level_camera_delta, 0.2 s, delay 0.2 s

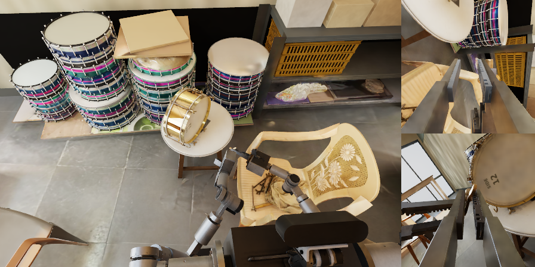R 172 972 597, -86 -1 51, 43 53 74, 8. L 141 981 574, 20 49 85, 27 -86 43, 20. Camera 1328, 1 81 58, 100 -1 0

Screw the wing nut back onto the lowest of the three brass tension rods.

R496494495500498501492 L480524508496500502499
